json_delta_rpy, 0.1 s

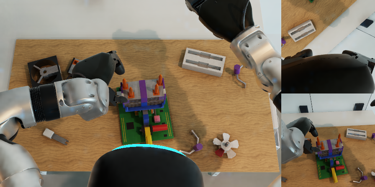R 424 -87 252, 39 25 -89, 46 78 42, 55, tips -32 50 137, -33 114 128, -56 40 57. L 313 74 143, 7 -46 -88, 98 19 -3, 55, tips 7 51 133, 7 115 137, 43 42 57. Camera 0 0 859, 38 4 -92, 9 -100 -1

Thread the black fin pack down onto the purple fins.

{"right": {"grip": 0.65}, "left": {"position": {"x": -0.1, "y": 1.0, "z": 4.0}, "grip": 0.65}}
